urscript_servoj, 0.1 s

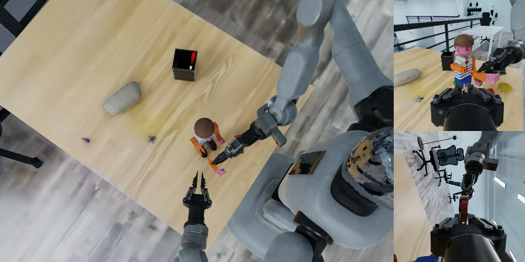R joints -160 -56 63 123 -11 -19 51, 299 103 224, 32 95 -2, 17 -4 99, 15. L joints 30 14 52 -129 -60 -18 20, 321 160 218, 46 -80 -38, -87 -50 0, 13. Camera 251 250 1356, 14 -18 -97, -82 -57 -1
servoj([-2.7866, -0.9814, 1.0988, 2.1493, -0.1865, -0.3325, 0.8819]) # right
rq_move(217) # right
servoj([0.5156, 0.2486, 0.9120, -2.2438, -1.0389, -0.3164, 0.3538]) # left
rq_move(222) # left

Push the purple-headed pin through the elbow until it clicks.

servoj([-2.7763, -1.0053, 1.0887, 2.1272, -0.1615, -0.3190, 0.9156]) # right
rq_move(255) # right
rq_move(224) # left
